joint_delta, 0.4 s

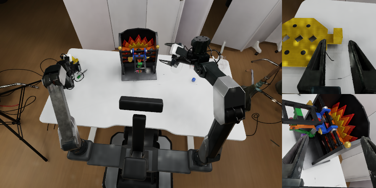R joints 18 108 -87 0 43 -48, 413 -88 324, 47 84 -28, 80 -26 54, 75. L joints 20 143 -60 -63 -12 4, 545 494 41, 94 12 -33, 13 -99 0, 32. Camera -163 -15 902, 50 3 -87, 8 -100 1

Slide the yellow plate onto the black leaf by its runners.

R499498505495504501501 L497509484508506498499
